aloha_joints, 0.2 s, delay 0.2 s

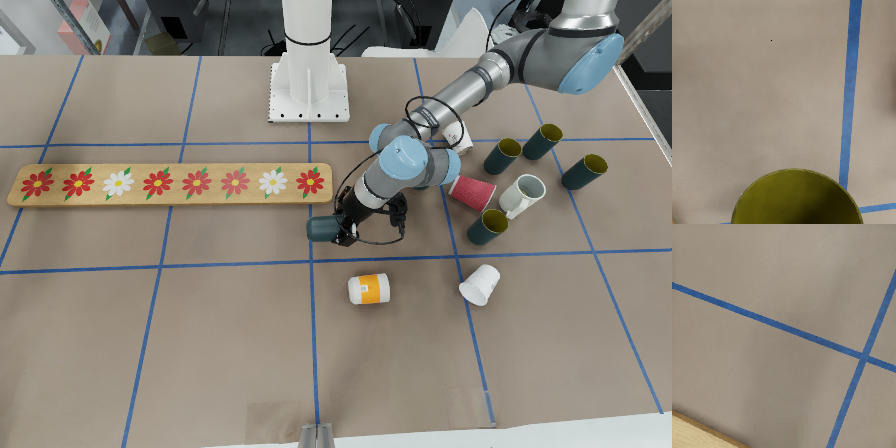R joints 85 -89 90 -84 140 -11, 515 -755 174, 0 10 -99, 35 -93 -9, 88. L joints -39 -134 -74 -127 -122 -159, 540 55 76, 6 -38 -92, 100 -6 8, 69. Camera 856 3 810, -41 7 -91, 6 100 5
[-0.685, -2.340, -1.284, -2.216, -2.124, -2.780, 0.79, 1.476, -1.553, 1.575, -1.464, 2.443, -0.193, 1.00]

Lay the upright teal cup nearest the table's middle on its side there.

[-0.648, -2.377, -1.168, -2.428, -2.177, -2.942, 0.32, 1.476, -1.553, 1.575, -1.464, 2.443, -0.193, 1.00]
